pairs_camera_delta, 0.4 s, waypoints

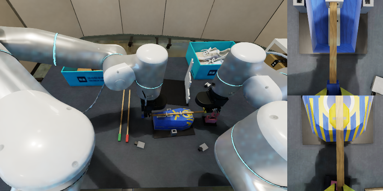R 340 84 715, 0 61 79, -9 -79 61, 7. L 10 103 694, 0 61 79, 9 79 -61, 14. Camera 736, 0 -61 -79

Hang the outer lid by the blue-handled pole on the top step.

R: position x=+0 y=-19 z=-25 rotation rx=-0.2 ry=+0.2 rz=-0.2 grip=-7 | L: position x=+0 y=-18 z=-23 rotation rx=-0.1 ry=+0.1 rz=-0.1 grip=-14
